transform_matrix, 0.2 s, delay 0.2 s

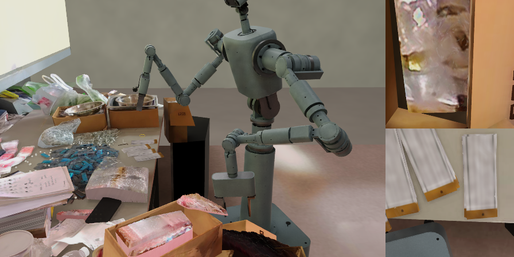R 548 -333 243, 23 -5 -97, -22 -98 -1, 88. L 323 483 16, -18 -5 -98, -87 47 13, 88. Base. Head 0 38. Camera 884 1607 821, -30 -89 -34, -95 32 0
right matrix: 0.947 -0.220 0.235 0.548 -0.214 -0.976 -0.047 -0.333 0.240 -0.005 -0.971 0.243; gripper: 0.088
left matrix: -0.457 -0.872 -0.176 0.323 -0.881 0.472 -0.048 0.483 0.125 0.133 -0.983 0.016; gripper: 0.088
base: 0.000 0.000 0.000
head: 0.000 0.663

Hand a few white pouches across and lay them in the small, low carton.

right matrix: 0.947 -0.219 0.235 0.548 -0.214 -0.976 -0.047 -0.333 0.239 -0.006 -0.971 0.243
left matrix: -0.457 -0.872 -0.176 0.323 -0.881 0.471 -0.048 0.483 0.125 0.133 -0.983 0.016
base: 0.020 -0.002 0.007
